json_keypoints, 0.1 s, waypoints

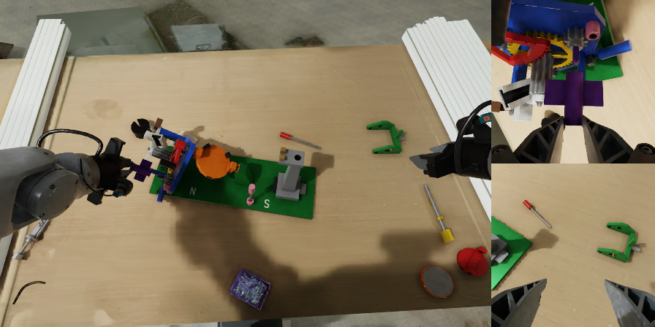R 371 -360 235, 54 19 -82, 34 -94 0, 50. L 422 268 145, 52 -21 -83, -69 46 -56, 15. Camera 101 15 757, 46 -2 -89, -5 -100 0
{"right": {"points": [305.9, -382.7, 333.0, 359.0, -327.0, 234.5, 382.5, -392.9, 234.8]}, "left": {"points": [359.8, 294.0, 244.5, 410.3, 276.4, 135.6, 434.7, 260.1, 155.3]}}

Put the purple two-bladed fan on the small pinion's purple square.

{"right": {"points": [305.9, -383.1, 333.0, 358.5, -327.1, 234.4, 382.7, -392.7, 234.8]}, "left": {"points": [364.2, 293.3, 231.7, 420.5, 271.9, 127.5, 434.5, 263.1, 138.7]}}
